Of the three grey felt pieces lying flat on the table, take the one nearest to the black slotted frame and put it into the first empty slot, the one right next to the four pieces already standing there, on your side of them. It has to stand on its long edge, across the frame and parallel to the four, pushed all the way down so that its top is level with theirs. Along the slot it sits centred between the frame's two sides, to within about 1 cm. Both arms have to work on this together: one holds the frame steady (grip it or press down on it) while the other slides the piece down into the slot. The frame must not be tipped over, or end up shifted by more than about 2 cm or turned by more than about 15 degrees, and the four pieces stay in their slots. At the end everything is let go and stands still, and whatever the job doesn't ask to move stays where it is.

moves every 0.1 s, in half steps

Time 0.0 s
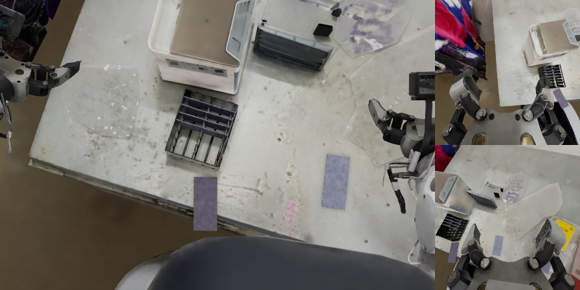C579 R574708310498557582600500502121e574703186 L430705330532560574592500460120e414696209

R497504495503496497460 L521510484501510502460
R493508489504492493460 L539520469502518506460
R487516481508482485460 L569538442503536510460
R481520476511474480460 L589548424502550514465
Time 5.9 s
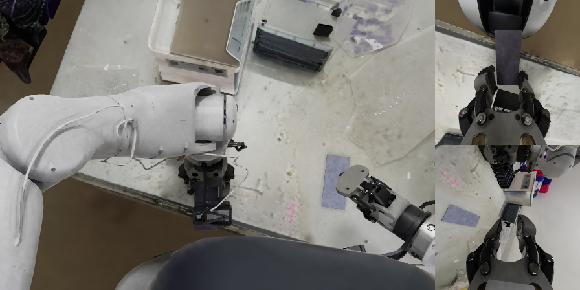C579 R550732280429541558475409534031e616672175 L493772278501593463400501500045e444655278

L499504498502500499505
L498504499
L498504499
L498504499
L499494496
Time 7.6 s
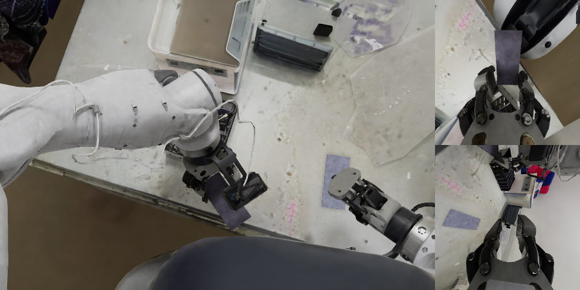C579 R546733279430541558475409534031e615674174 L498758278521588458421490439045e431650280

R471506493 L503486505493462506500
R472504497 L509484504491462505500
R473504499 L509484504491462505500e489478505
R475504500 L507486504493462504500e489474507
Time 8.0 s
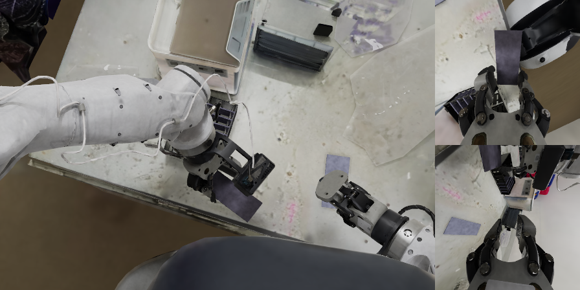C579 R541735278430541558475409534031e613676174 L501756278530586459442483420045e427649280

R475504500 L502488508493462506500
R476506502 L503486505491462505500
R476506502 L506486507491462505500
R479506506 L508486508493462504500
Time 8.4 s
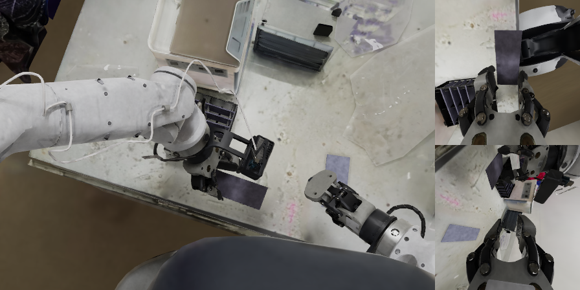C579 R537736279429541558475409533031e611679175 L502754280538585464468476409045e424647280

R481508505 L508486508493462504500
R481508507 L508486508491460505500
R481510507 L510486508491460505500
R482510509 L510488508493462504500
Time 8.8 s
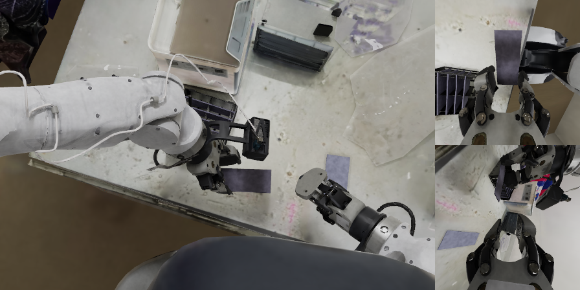C579 R533737280429541558475409533031e609682176 L504751282544585471496470405045e419646279

R482508509 L510488508493462504500
R482508511 L510490508490462503500
R483510513 L510490508490462503500e476516488
R483512513 L511490510491462505500e478518487
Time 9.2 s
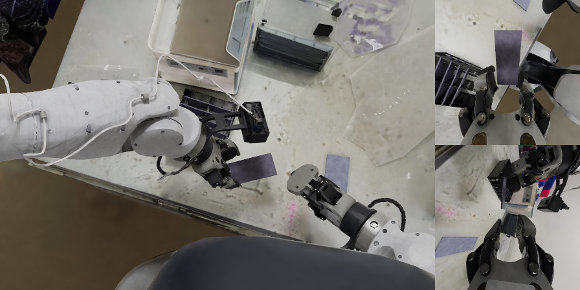C579 R530739282429541558475409533031e606685178 L506750284548585480524465410045e416647277

R481512515 L515490510490460503500
R480512518 L516490514490460503500
R479514520 L514492515490462503500
R470522533 L514494515492470502500
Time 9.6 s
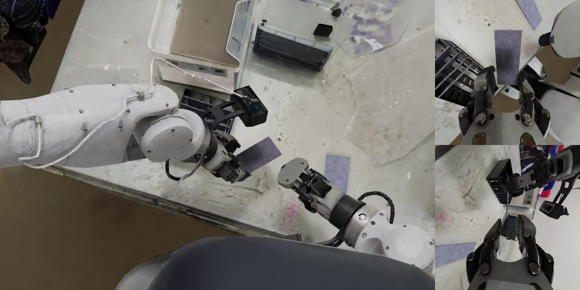C579 R526742286429541558475409534031e603689181 L508749288551585488549460422045e414650276

R462528545 L514496513494476502500
R466522542e478524547 L508496508498488501500
R475516531e489514542 L506496500
R488508516 L503496497
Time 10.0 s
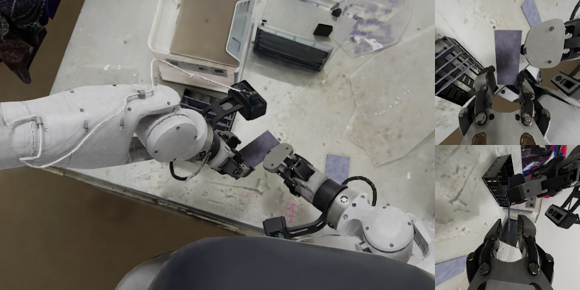C579 R521746292429541558475409534031e598693188 L509749289551586491555460427045e414651276

R493502506 L504496499
hold
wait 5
R496502501498498501494
R492504502498498501494
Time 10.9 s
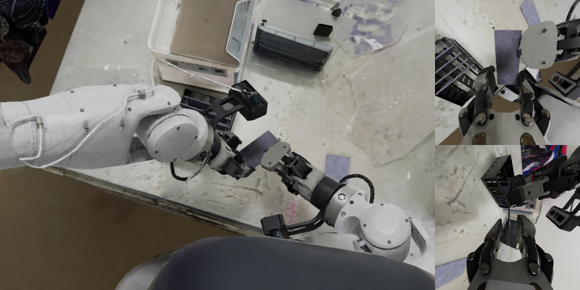C579 R520746293429541557475409534027e598693189 L510748289551586491555460427045e414651276

R494502502500500500489
R498502501500500500489
R500500500500500500489
R499500498500500500490
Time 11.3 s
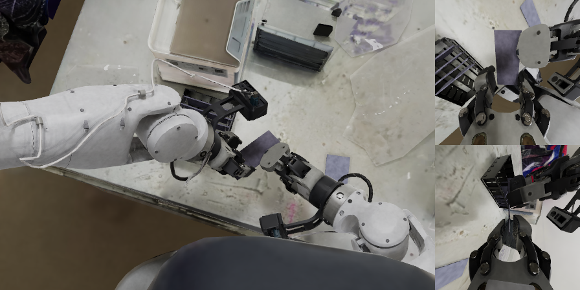C579 R519746293429541557475409534013e598694190 L510748289551586491555459427045e414650276

R499500498500500500492
R499500498500498500494
R499500498500498500495
hold
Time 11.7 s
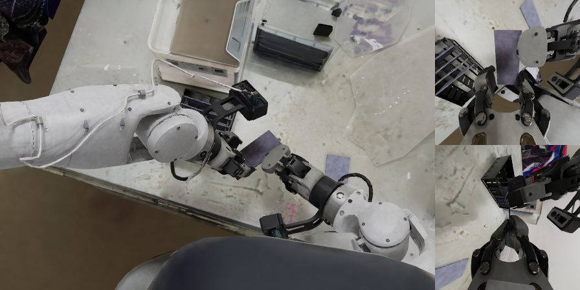C579 R519746293429541557475409534001e598694190 L510748289551586491555459427045e414650276

hold
hold
L487494499500500500514
L477488498500500500512
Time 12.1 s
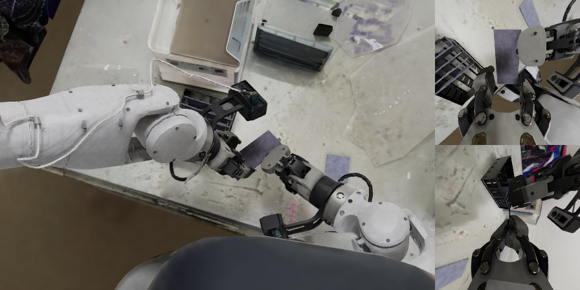C579 R519746293429541557475409534001e598694190 L509747289551585491555459427052e412649275

L448482498522516504509
L422480496541532508500
L415484494548536508500
R501498498 L417490498550536509500
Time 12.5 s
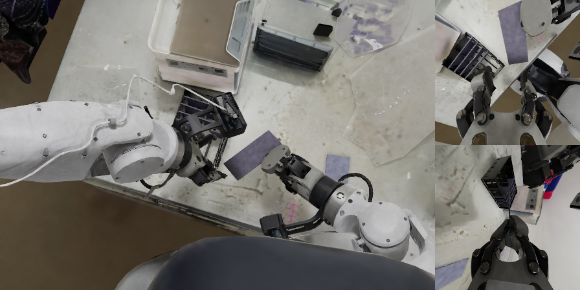C579 R519746293429541557475409534001e597694190 L495744289547588506538487408057e402642272

R501496496485514498499e507494496 L420494497548536510500e439476465
R498492494469524494499e500500492 L423498498548536508500e440484460
R482486494461526494499 L425504497548534508500
R476482504458532497499 L427506497546534508500
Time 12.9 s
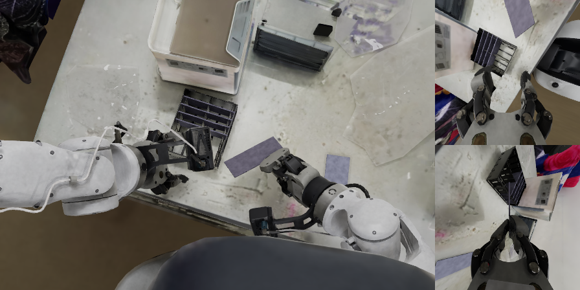C579 R519747292442559556478422559001e594695190 L481743290546585526511524404057e392638265

R468478513455536495499 L432506502546534508500
R463480516455538495499 L433510506546534508500
R456478522455538495499 L441514505544532509500
R455482525453540496499e435514598 L446516508542530509500
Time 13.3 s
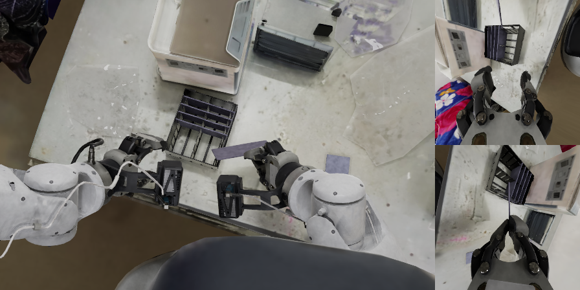C579 R513745295458577548494445584001e575703195 L470744292551575542485556418057e386636260

R455492525445538490499e427504621 L454516512539528508500e481512476
R444492523437540490499e382498623 L458520511538526509500e484518479
R432492524433544489499e359482631 L468522513535524507500
R422490525430546488499e454436697 L479524514533522506500
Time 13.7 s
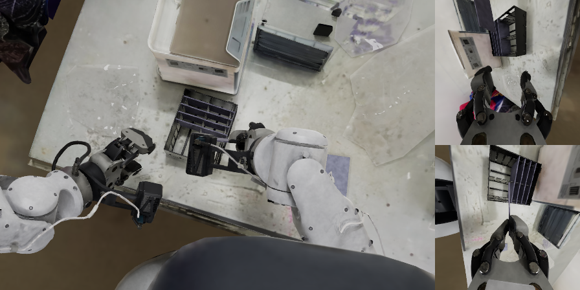C579 R505745298470591527516477596001e562702214 L464746295558564551468575442057e385639258

R412494528440536491499e488410702 L517530516518512506500
R433506537454526483499e468408664 L549534514
R471506537484512486499 L556518510
R481506513 L538510502
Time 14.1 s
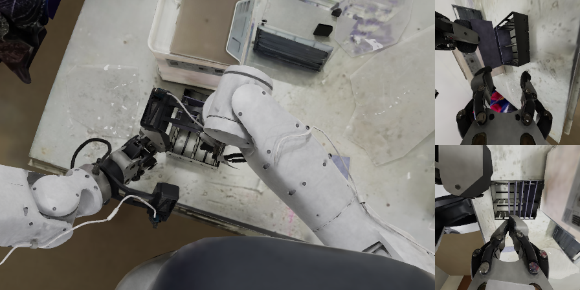C579 R493746303479597508531499595001e557689240 L472750298559562552465577447057e391644264

R496506501 L515506500
Re509492510 L504504501
Re511492510 L496504501
L496502501
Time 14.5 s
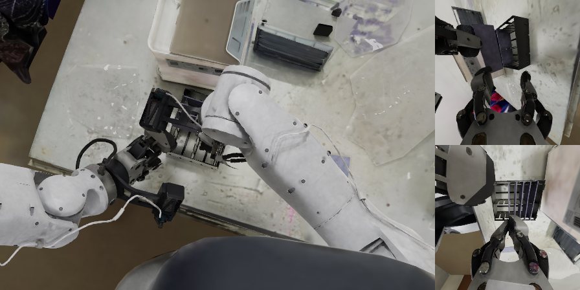C579 R492746303479598507531499595001e558688241 L474751298558562552465577447057e393645265

hold
hold
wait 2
R498502501 L505508503498500501460
R498504501 L512512507498500501460
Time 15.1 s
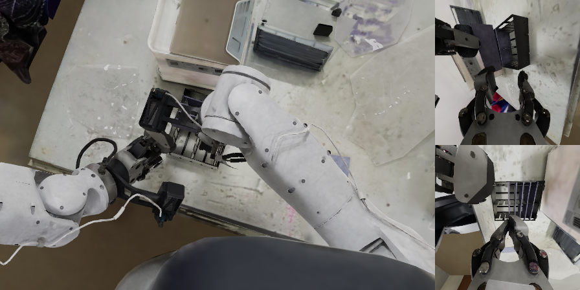C579 R492746303479597507531499595001e558688241 L474752298558563551465576446036e393646265

R499506502501500502499 L519516507500502500460
R499506502e521486515 L519520507500502500474
R502508499499502502499e526482518 L514526505500500500488
R509510504 L509528504
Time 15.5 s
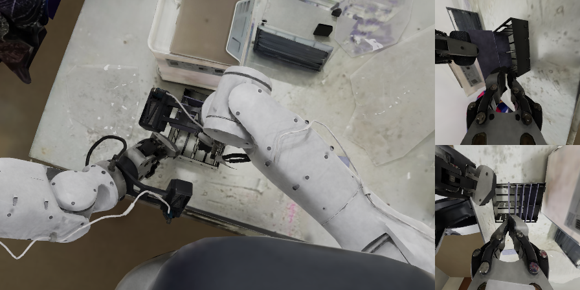C579 R492747303477597507531500595001e561686243 L477756299558563551464577446000e397649267

R505510503 L501530498500502500500
R501512502 L499528496
R500508500e512486513 L497520497
R500506500e517484516 L499514496
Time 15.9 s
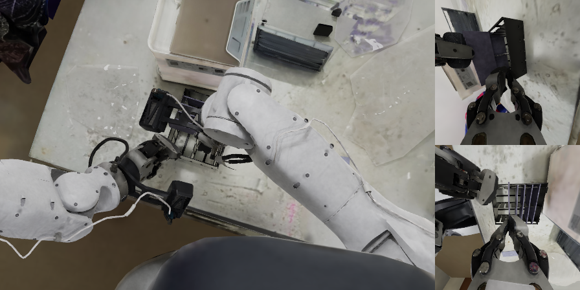C579 R491749303476597507532501595001e562685244 L477759300559562551465577447000e399652267

R507502504 L495512495
R504502501 L494512493
L492510494
L492510494
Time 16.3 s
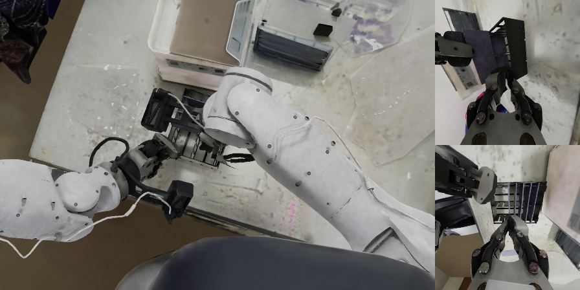C579 R492749304477597507531500595001e563684245 L478759300560562551465578448000e399652267

L492510494
L492510494
L492510494
L492510494
R500502500 L492510494
R500504500502498499499 L492510494
R500508500 L492510494
R500510500e507488511 L492510494
R500510500e508484514 L492510494
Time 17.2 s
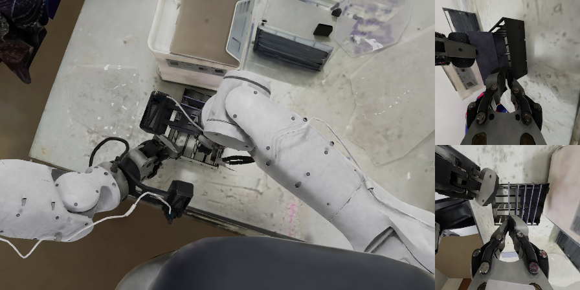C579 R491751303476597508531500595001e563683246 L478759300560562551465578448000e399652267

R507508504 L492510494
R507510502 L492510494
R500500500 L492510494
R500500500500500500499 L492510494
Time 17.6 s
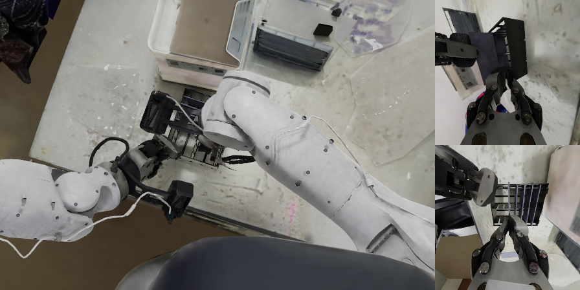C579 R491751304477597508531499595001e564682247 L478759300560562551465578448000e399652267

L492510494
L492510494
L492510494
L492510494
R502500499 L492510494
R504498499 L492510494
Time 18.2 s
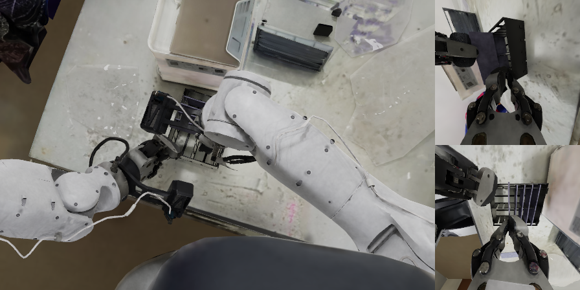C579 R491751304477597508530499595001e564682247 L478759300560562551465578448000e399652267

R506498500499502498499 L492510494
R506498498 L492510494
Re507488511 L492510494
Re507488511 L492510494
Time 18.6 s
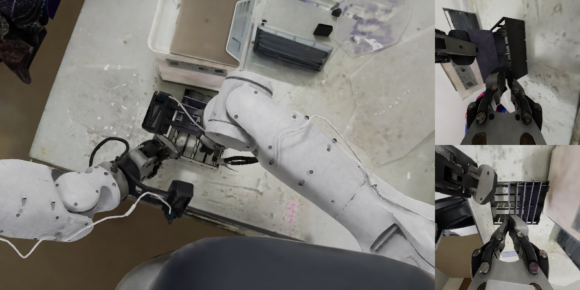C579 R492751303477597508531500595001e565682247 L478759300560562551465578448000e399652267

R501498504 L492510494
L492510494
L492510494
L492510494
L492510494
L492510494
L492510494
R500500500498502499499 L492510494
R502500499 L492510494
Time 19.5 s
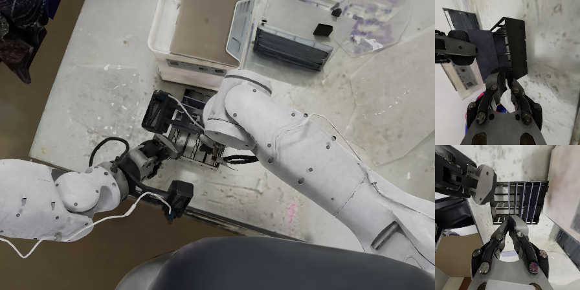C579 R492751303478597507532500595001e565681248 L478759300560562551465578448000e399652267

R502502499 L492510494
L492510494
R502504499499502498499e503486512 L492510494
R502506499e502482514 L492510494
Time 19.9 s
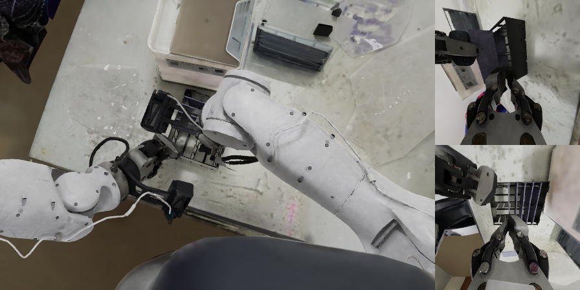C579 R492751303478597507533500595001e565680249 L478759300560562551465578448000e399652267

R505506503 L492510494
R504510501499500496499 L492510494
R504512501 L492510494
R500512500 L492510494
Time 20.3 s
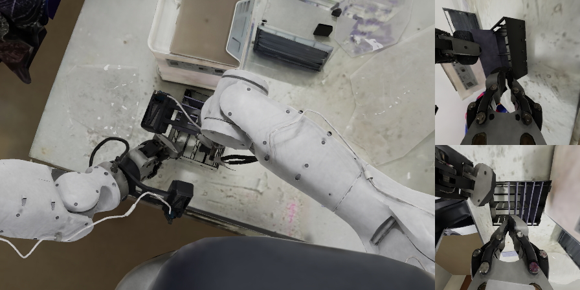C579 R492753303479598507533500595001e564678250 L478759300560562551465578448000e399652267

R501514502 L492510494
R499516498e502494506 L492510494
R501514496e503492505 L492510494
R504512501 L492510494
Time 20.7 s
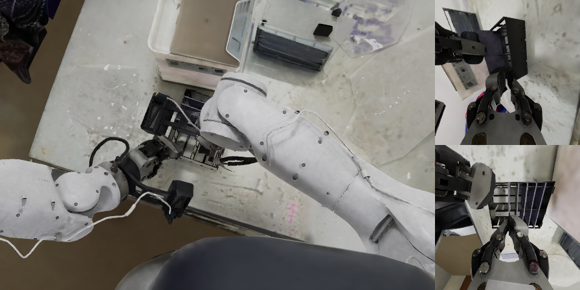C579 R492755303479598507532500595001e564678251 L478759300560562551465578448000e399652267

R504514501 L492510494
R502514501 L492510494
R499514498 L492510494
R499516498 L492510494
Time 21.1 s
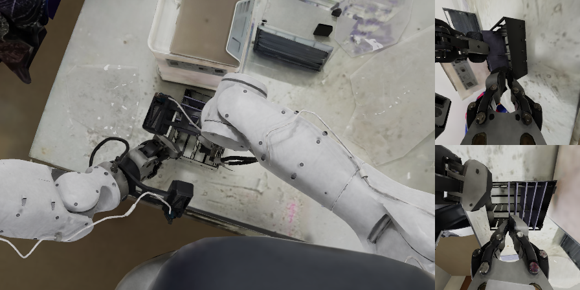C579 R492758304480598507533500595001e563678251 L478759300560562551465578448000e399652267

R499514498 L492510494
R501516496 L492510494
R499516496 L492510494
R501514496 L492510494
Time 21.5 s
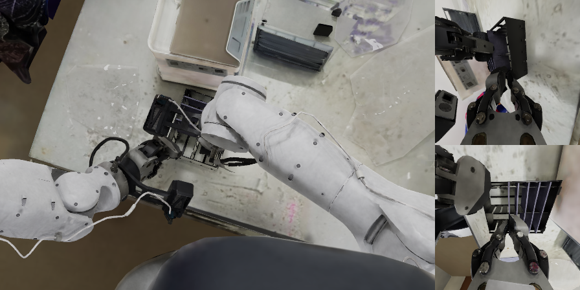C579 R492760304480598507533500595001e562678250 L478759300560562551465578448000e399652267

R499510498 L492510494
R499510498 L492510494
R499506498 L492510494
R501504498 L492510494
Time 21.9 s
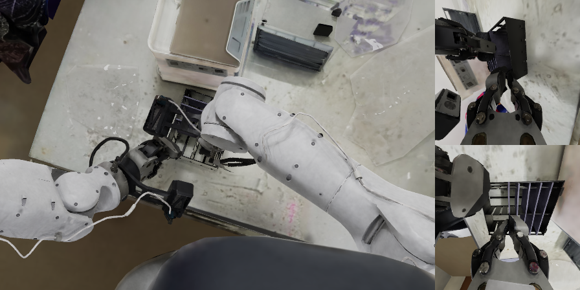C579 R492761304480598507533500595001e562679250 L478759300560562551465578448000e399652267

L492510494
L492510494
L492510494
L492510494
L492510494
L492510494
L492510494
R500502500 L492510494
R500504500 L492510494
R499504498 L492510494
R500500500 L492510494
L492510494
L492510494
L492510494
R500500500500500500514 L492510494
R500500500500500500509 L492510494
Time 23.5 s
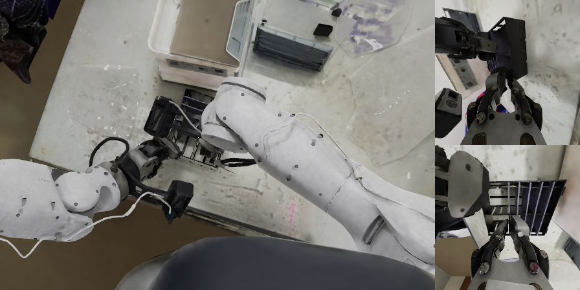C579 R492762304480598507532500595007e562679250 L478759300560562551465578448000e399652267

R500494500500500500506 L492510494
R501490502 L492510494
R501476504 L494508493
R500462506 L497506495
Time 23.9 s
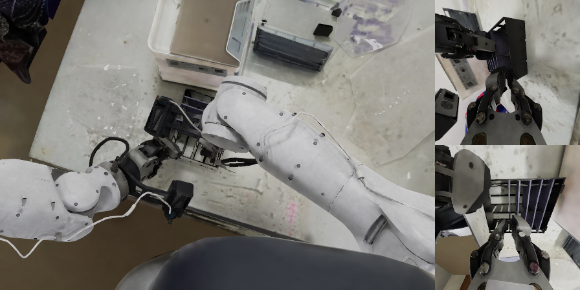C579 R493759303480598506532501595010e564678250 L478759300560562551465578448000e399651267

R505426505 L501490498
R512396499 L506474498
R530382496 L484432509
R545386490 L459400517
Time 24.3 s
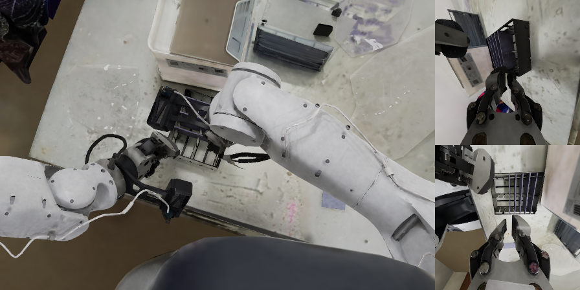C579 R498741302480598506533501595010e572674252 L475751300559564550463576446000e395646266

R540420493e561456512 L452418521
R522448496e543454515 L462448514e452464461
R513478501 L478480504e472488474
R504490501 L493492504
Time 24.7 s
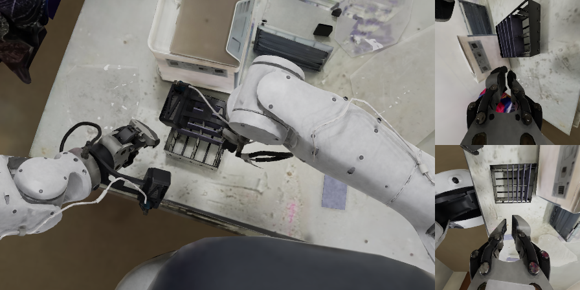C579 R502732301480598507533500594010e580668254 L469742302559563551464576447000e386638260

L504498499
hold
hold
hold
hold
